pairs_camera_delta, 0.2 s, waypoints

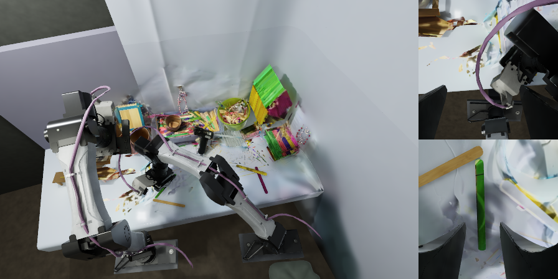R -189 178 930, -21 75 62, -81 -49 32, 40. L -298 38 709, -3 8 100, 99 -10 4, 87. Camera 920, -1 -53 -85

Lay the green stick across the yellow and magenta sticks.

R: position x=+2 y=+2 z=+3 rotation rx=+0.1 ry=+0.2 rz=-0.5 grip=-1 | L: position x=+0 y=+0 z=+0
